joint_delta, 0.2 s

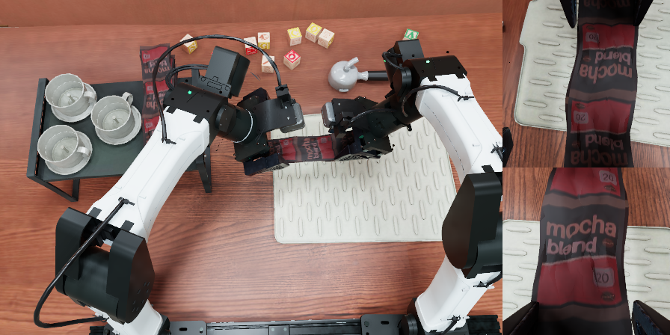R joints 5 111 90 -70 -37 -90, 351 -123 146, -6 60 -80, 100 7 -3, 56. L joints -23 104 86 -50 32 54, 347 2 185, 9 -62 -78, -99 -12 -2, 100. Camera 25 36 895, 35 2 -94, -3 -100 -3

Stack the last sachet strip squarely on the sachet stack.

R512500524493476507459 L487521487525509493501
